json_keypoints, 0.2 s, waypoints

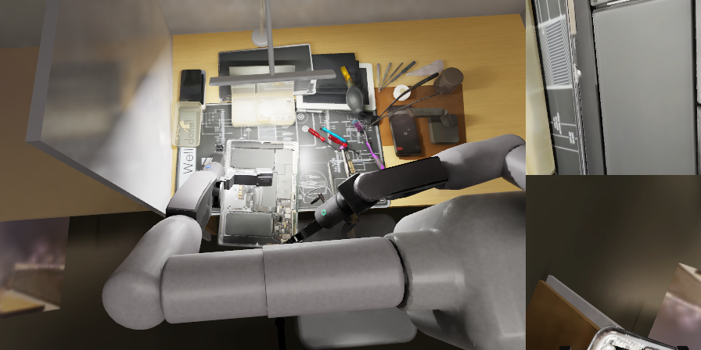R 81 276 25, -27 53 -81, -37 72 59, 70. L 368 456 9, 69 -8 -71, -70 12 -70, 0. Camera 12 361 899, 29 -2 -96, -8 -100 0
{"right": {"points": [113.3, 213.3, 121.4, 97.6, 243.9, -2.1, 64.4, 308.9, 51.3]}, "left": {"points": [284.2, 465.4, 95.1, 360.6, 456.9, 2.3, 374.7, 454.5, 16.3]}}

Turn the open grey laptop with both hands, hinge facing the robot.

{"left": {"points": [282.5, 466.6, 95.0, 358.7, 457.3, 2.3, 372.9, 455.3, 16.3]}}
